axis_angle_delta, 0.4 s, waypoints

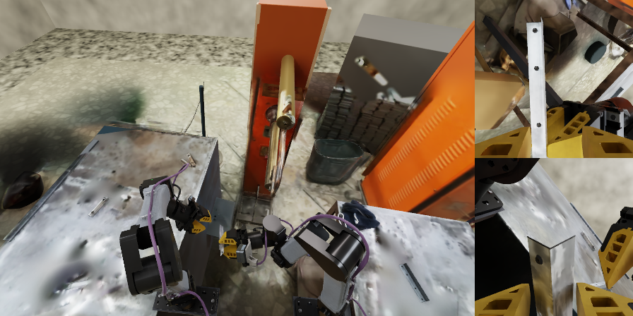R 148 124 105, -23 97 -8, 62 21 76, 26. L 211 194 130, 3 -71 -71, 58 -56 59, 27. Camera -94 67 852, 65 4 -76, 9 -100 2

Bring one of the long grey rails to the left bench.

right position: -0.1 0.5 2.1; rotation: 0.63 -0.67 0.40 7.9; gripper: 0.0
left rotation: -0.88 -0.35 0.31 0.1; gripper: 2.7
